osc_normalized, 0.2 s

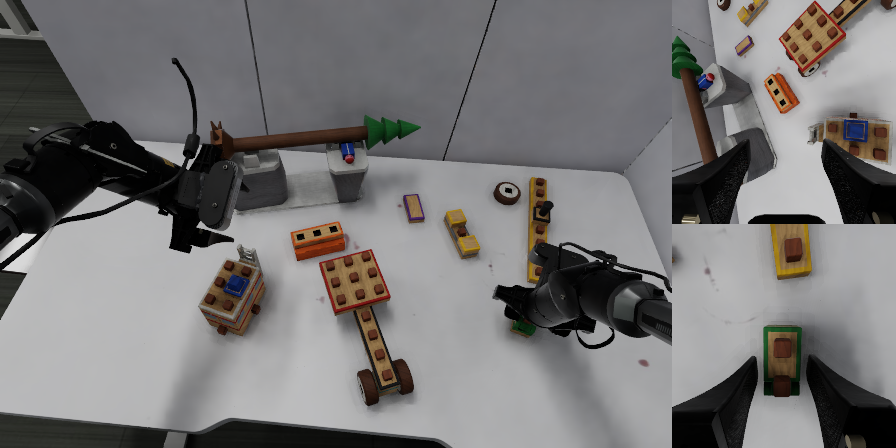R 327 -301 30, 25 -8 -97, -30 -95 0, 46. L 359 181 207, 34 -40 -85, -89 16 -43, 70. Camera 13 -10 697, 57 6 -82, 11 -99 0

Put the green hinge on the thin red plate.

[0.007, 0.001, -0.025, 0.000, 0.000, 0.000, 0.10, 0.000, 0.000, 0.000, 0.000, 0.000, 0.000, -0.40]
